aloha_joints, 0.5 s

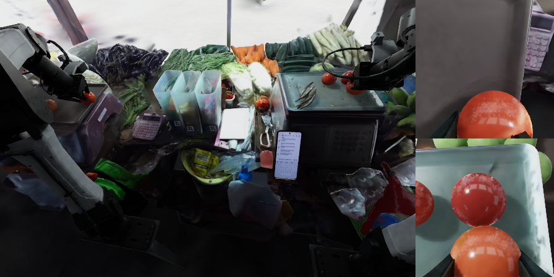R joints -7 99 88 -42 -5 -7, 457 -350 299, 60 2 -80, 2 -100 0, 39. L joints 37 108 102 -66 10 27, 358 545 282, 35 6 -93, 15 -99 0, 33. Camera -77 3 651, 62 16 -77, 16 -98 -7
[0.651, 1.883, 1.786, -1.147, 0.169, 0.466, 0.34, -0.121, 1.729, 1.531, -0.731, -0.091, -0.115, 0.40]

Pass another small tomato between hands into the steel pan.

[0.651, 1.883, 1.786, -1.147, 0.169, 0.466, 0.22, -0.123, 1.719, 1.545, -0.754, -0.096, -0.121, 0.60]
